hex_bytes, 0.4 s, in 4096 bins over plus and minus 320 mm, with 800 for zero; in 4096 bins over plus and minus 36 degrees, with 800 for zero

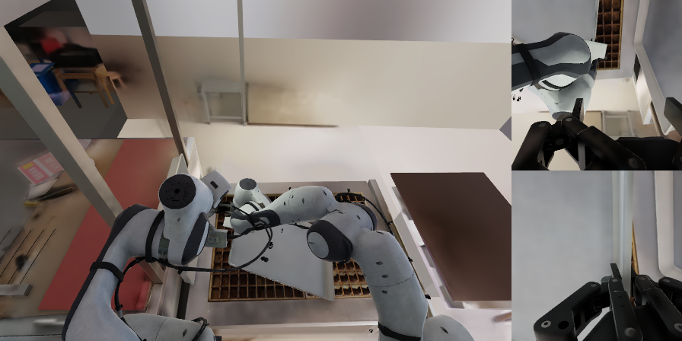R -93 1104 645, -19 98 3, -97 -19 13, 11. L -137 677 454, 2 88 47, -100 0 3, 88. Camera 1067, 0 74 68, 100 0 0

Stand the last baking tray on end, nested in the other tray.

74D8C55E55707C38D8FFF800800800800800800000
